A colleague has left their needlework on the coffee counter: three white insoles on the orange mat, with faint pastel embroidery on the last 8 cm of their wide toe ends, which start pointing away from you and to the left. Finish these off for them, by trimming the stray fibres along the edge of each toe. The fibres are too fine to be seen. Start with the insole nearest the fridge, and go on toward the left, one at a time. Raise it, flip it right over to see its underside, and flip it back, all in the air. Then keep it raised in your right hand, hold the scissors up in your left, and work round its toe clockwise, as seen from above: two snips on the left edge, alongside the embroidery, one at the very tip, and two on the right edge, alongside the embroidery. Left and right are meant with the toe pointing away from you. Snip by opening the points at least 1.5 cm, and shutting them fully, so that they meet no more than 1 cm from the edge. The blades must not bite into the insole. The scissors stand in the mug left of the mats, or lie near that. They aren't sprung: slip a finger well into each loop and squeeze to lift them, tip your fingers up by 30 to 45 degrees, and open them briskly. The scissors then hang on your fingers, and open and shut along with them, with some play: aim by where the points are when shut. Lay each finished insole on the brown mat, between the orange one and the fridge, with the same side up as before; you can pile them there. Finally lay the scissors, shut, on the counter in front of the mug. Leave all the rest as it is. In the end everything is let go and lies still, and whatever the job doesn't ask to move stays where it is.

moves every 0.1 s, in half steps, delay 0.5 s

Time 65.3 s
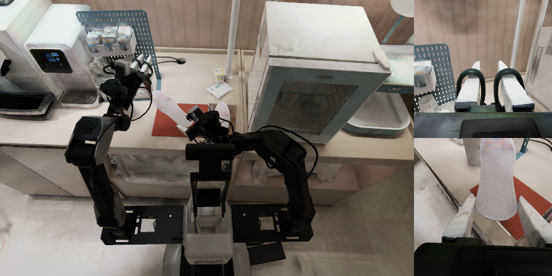C559 R477691387434541563569500572060 L446639421537475589592499462028

R509472492
R514474506
R512484508
R504494502 L500500500500500500460
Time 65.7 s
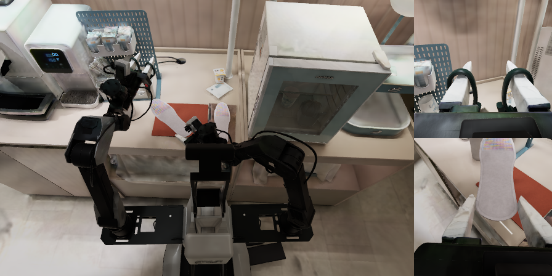C559 R476697378435542563570500572060 L446639421537475589592499462052

L500500500500500500460
L500500500500500500471
L500500500500500500482
L500500500500500500482
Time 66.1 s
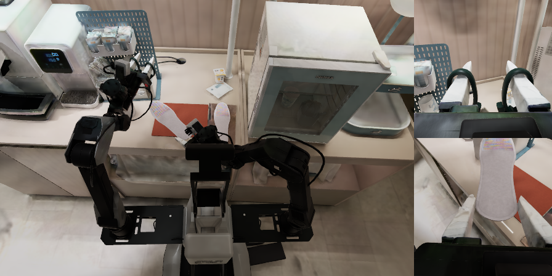C559 R477693375434541563569500572060 L446639421537475589592499462052

L500500500500500500482
hold
hold
hold
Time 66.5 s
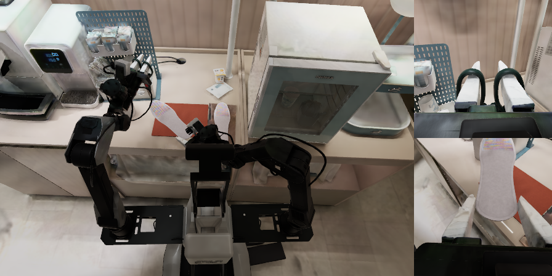C559 R477693375434541563569500572060 L446639421537475589592499462028

hold
R466510498 L500500500500500500526
R432520497 L500500500500500500526
R417520492 L500500500500500500519
R421514488
R460492498
R494476505
R510476508
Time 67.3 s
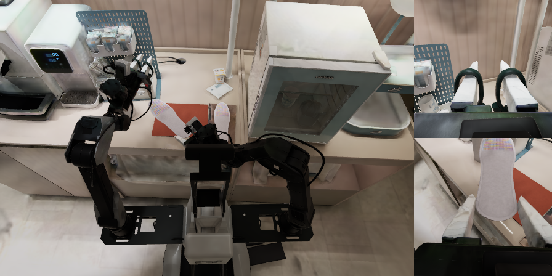C559 R474692376435540564570500571060 L446639421537475589592499462042

R511480509
R505490506 L500500500500500500460
R503498503 L500500500500500500460
L500500500500500500471
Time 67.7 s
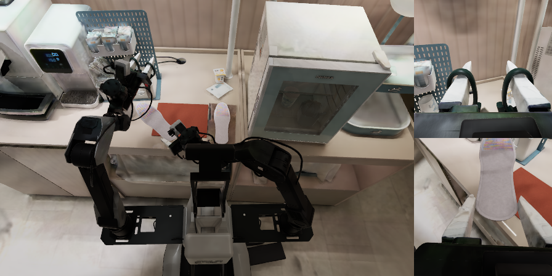C559 R463694374434542563569500572060 L446639421537475589592499462053

L500500500500500500482
L500500500500500500482
L500500500500500500482
R483512505 L500500500500500500526
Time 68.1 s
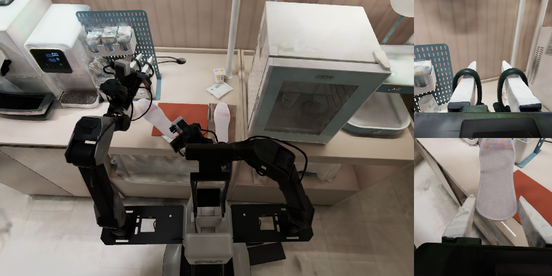C559 R464691375434541563569500572060 L446639421537475589592499462034

R464524511 L500500500500500500526
R457526512 L500500500500500500519
R457520509
R481494509
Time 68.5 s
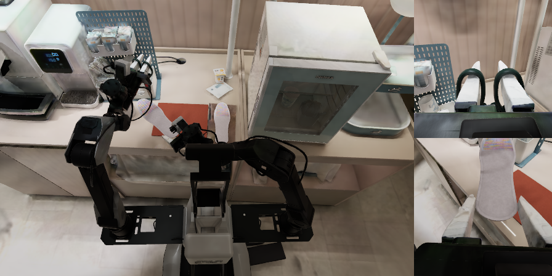C559 R464691375434541563569500572060 L446639421537475589592499462028

R501476507
R510476505
R510480505
R506492503 L500500500500500500460
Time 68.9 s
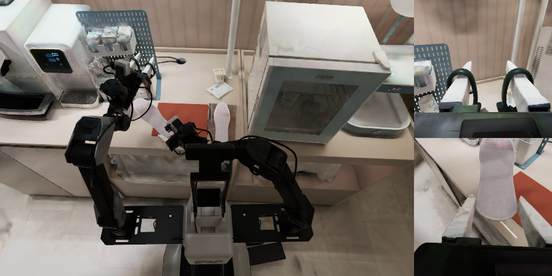C559 R459694378435542563569500572060 L446639421537475589592499462052

L500500500500500500460
L500500500500500500471
L500500500500500500482
L500500500500500500482
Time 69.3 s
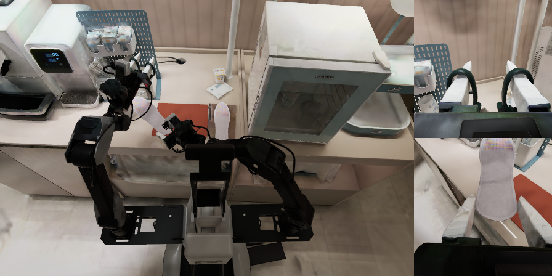C559 R458691379434541563569500572060 L446639421537475589592499462053

L500500500500500500482
hold
hold
hold
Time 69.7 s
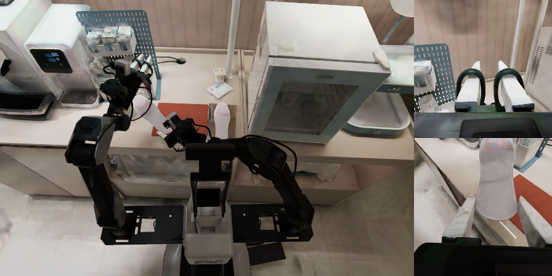C559 R458690379434541563569500572060 L446639421537475589592499462028

hold
R503510500
R506520500
R520540501500504500490
R534558505499506499490
R570562518497522497490 L496510501497500506490
R596556529499538499490 L492518500494500511490
R609552531500544497490 L480542499485500525490
R609548528499542499490 L470560497477498534490
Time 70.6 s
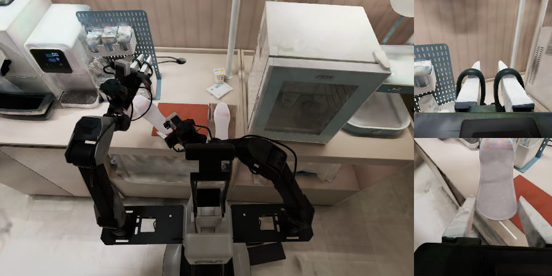C559 R459691379434540563569501572060 L446639421537475589592499462028

R610548530497542497490 L459586494470500541490
R612548531497544497490 L458602487464504546490
R610548530499544499490 L453610478461504543490
R610550530499542499490 L455608468460506539490
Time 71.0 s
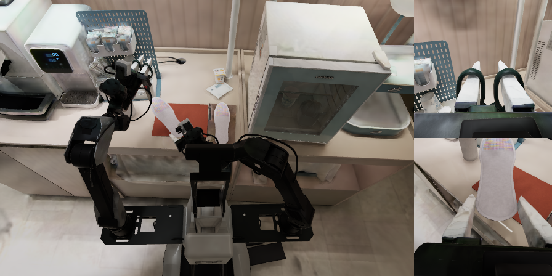C559 R473702383447541574581500558060 L445642421539480590592504461028

R606554528497540497490 L458604460461510535490
R601556525496538496490 L461602454459512532490
R570554515499526496490 L462598449459514532490
R545552508500514497490 L462596446459516529490
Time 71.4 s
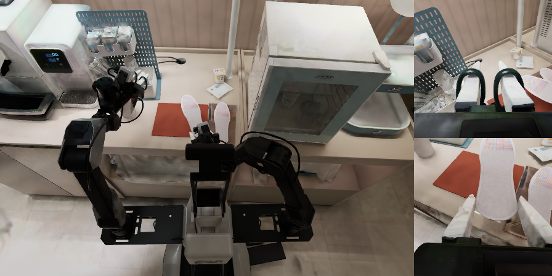C559 R494711389472542586595500531060 L438661420542513590587524456028

R525554501 L461590451459518526490
R518552500 L462588458458522525490
R513542499 L463576471462526521490
R511534498 L464572481464528517490
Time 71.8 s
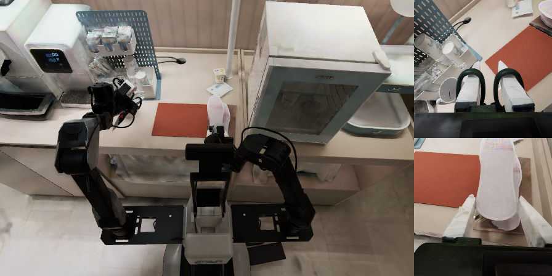C559 R513720394495543590600500505060 L431682411541548577574532441028

R508520500499500499517 L465568491465530512490
R506510500499500499517 L469566496468530510490
R506504500500500500512 L473566500471530507490
R504504499 L476566500473530503490
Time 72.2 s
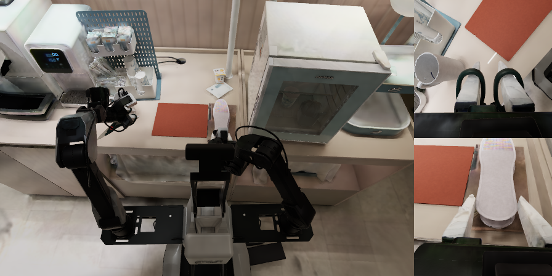C559 R517728395499543590600500501060 L424700401539575554556527422028

R504504499 L482564500477524502490
R504506499 L484564501482518500490
R503492497 L493560498489510499490
R502478493 L496556498494504500490
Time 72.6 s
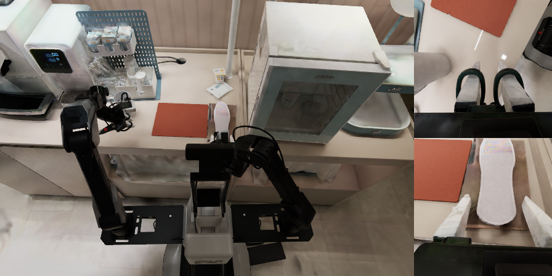C559 R518731395499543590600499501075 L418712398541587527534513407028

R498446483 L500554494
R493416474 L500558492
R484410455 L500550492
R479418441 L502538490
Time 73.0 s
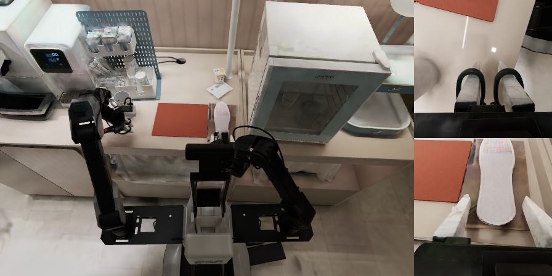C559 R518731395499543590600499501075 L415724399542590509518502402028

R478444449 L503526492496500498514
R483462467 L503522492496500498506
R491480487 L502522493
R496492496 L502524493
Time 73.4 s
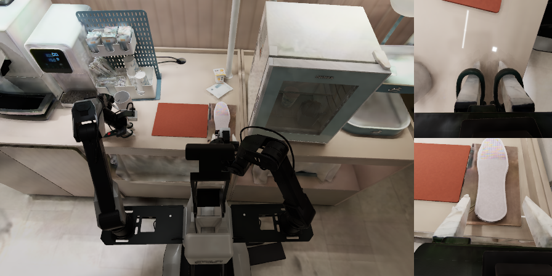C559 R519723391501544590600498500075 L414734400542590509517502401028

R496492498 L503518492
R497494497 L502516490
R496494498 L500516492494500500484
R496494498 L500516492494500500484
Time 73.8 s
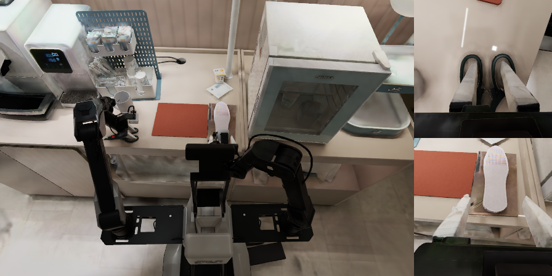C559 R517713383500544590600498501075 L414738400541591509517502401035

R497494500 L499516493496500501491
R500496500 L499516493496500501493
L499514493497500500493
L499514493497500500493
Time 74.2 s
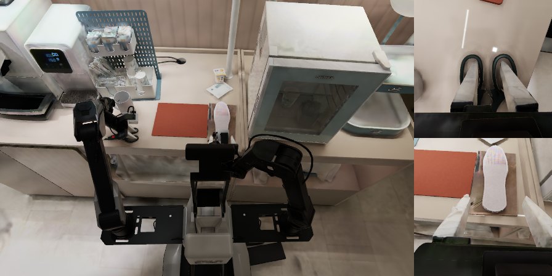C559 R517713383500544590600498501075 L414738400542590510518502402031

L499514493
L499514493
L500514494
L502514493
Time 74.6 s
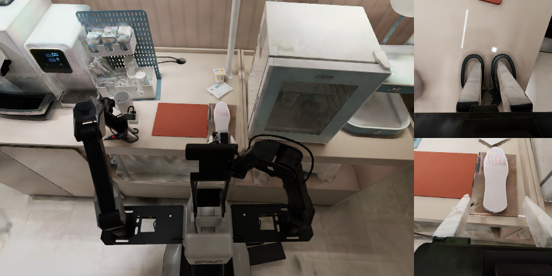C559 R516713383500543590600499501075 L414738400542590510518502402025

L499514493
L499514493
L499514493
L500516494
L500514494496500501514
L499514493496500501507
L499516490
L501516486493500501500
L501516486493500501500
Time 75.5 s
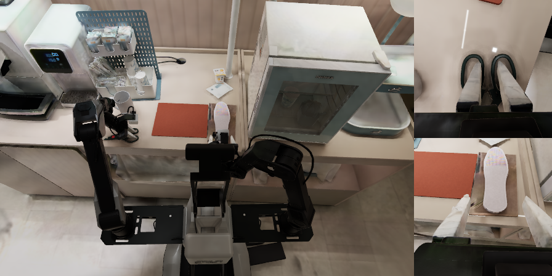C559 R516713383500543590600499501075 L414738400542590510518503402025

L499516487493500501500
L499516487493500501500
L498510489493500501500
L493504490493500501500
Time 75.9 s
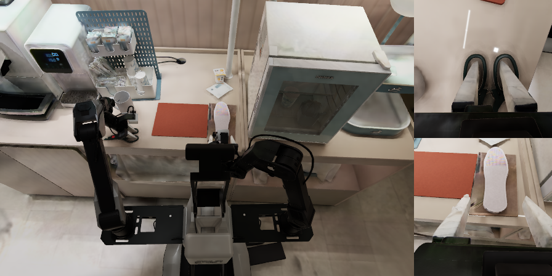C559 R516712383500543590600499501075 L413738401542590511518504402033

L491494490493500501500
L489484491
L493476493
L495472494
L498448489
L498426486
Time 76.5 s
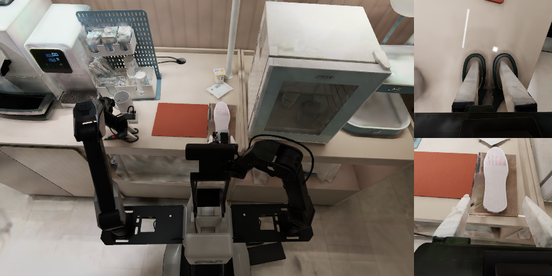C559 R516712383500543590600499501075 L413738400542590509517502402032

L495414486
L497414484
L496436487
L498456491
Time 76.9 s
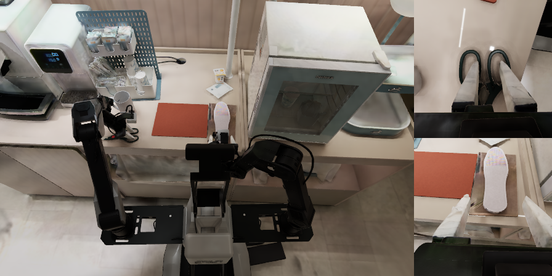C559 R516712383500543590600499501075 L412735398542590507517499401032

L499480496
L500492497
L500496497
L500498494
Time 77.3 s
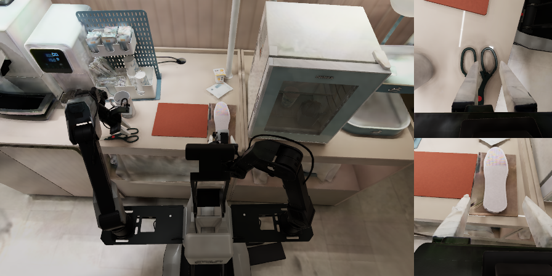C559 R516712383500543590600499501075 L412720395542590507517500401032

L500498494
L500496497
hold
hold
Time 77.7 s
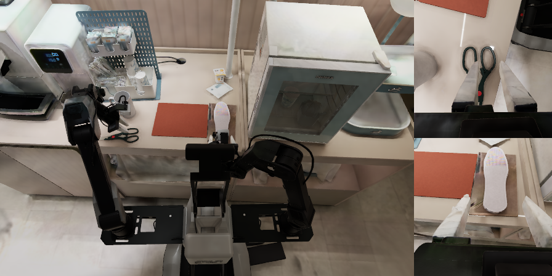C559 R516712383500543590600499501075 L412716395542591508517501402032

hold
hold
hold
hold
hold
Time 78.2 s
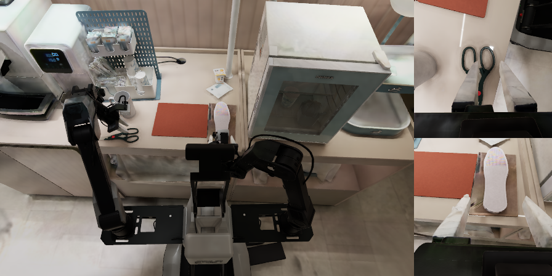C559 R516712383500543590600499501075 L412716395542590507517500401032

hold
hold
hold
hold
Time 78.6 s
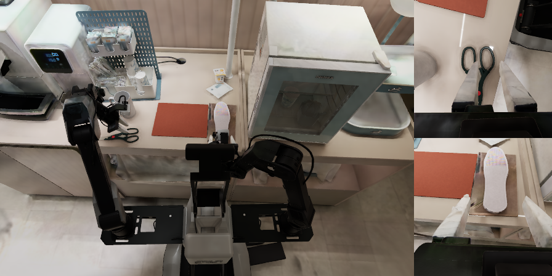C559 R516712383500543590600499501075 L412716394542590507517500401032

hold
hold
hold
hold
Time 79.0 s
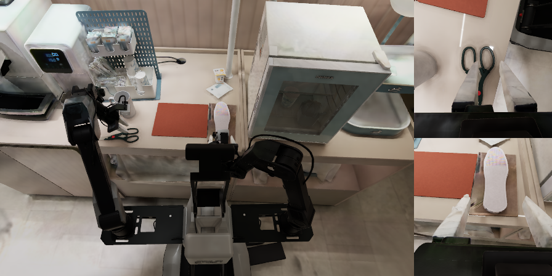C559 R516712383500543590600499501075 L412716395542590507517500401032

done
